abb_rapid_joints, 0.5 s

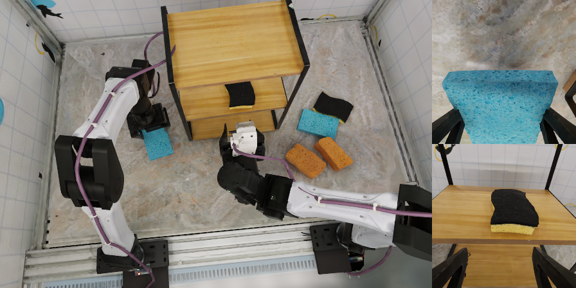R joints 67 91 50 12 63 23, 290 -16 208, 98 1 -21, 2 -100 6, 61. L joints -12 119 94 -73 4 -23, 350 226 73, -16 -4 -99, 22 -97 0, 68. Camera 28 58 873, 32 -2 -95, -9 -100 -1
T_ROB_R: MoveAbsJ [67.2,91.2,50.0,12.1,62.8,23.3], vmax, fine, tool0;
T_ROB_R: g_MoveTo 60.7;
T_ROB_L: MoveAbsJ [-12.3,119.4,93.8,-73.2,3.8,-23.3], vmax, fine, tool0;
T_ROB_L: g_MoveTo 68.1;

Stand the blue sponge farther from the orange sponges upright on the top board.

T_ROB_R: MoveAbsJ [77.5,88.0,40.2,17.5,68.9,1.6], vmax, fine, tool0;
T_ROB_R: g_MoveTo 60.3;
T_ROB_L: MoveAbsJ [-14.5,101.3,78.8,-76.1,10.5,-37.9], vmax, fine, tool0;
T_ROB_L: g_MoveTo 57.4;
